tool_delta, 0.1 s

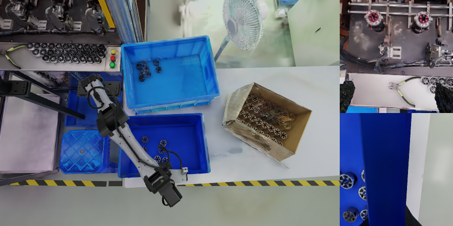R 20 839 -110, 17 99 -2, 5 -3 -100, 12. L -818 532 569, -2 88 48, 100 1 1, 94. Camera 851, 4 98 20, 100 -4 0

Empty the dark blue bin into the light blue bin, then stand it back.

R530485349476517491488
